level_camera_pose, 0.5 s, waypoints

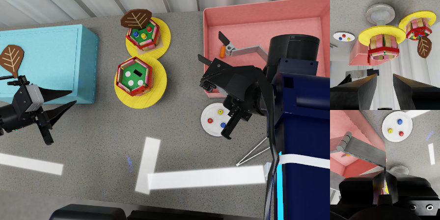R 39 525 99, -35 91 23, -57 -2 -82, 3. L -336 494 104, 73 54 42, -45 -7 89, 25. Camera 726, -20 97 14, 98 21 0
R510631275465591523443498418003 L416623276573554542455493589025

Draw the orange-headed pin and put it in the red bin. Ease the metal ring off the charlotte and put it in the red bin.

R535646302489591541404500474000 L394628286549563560434482573026
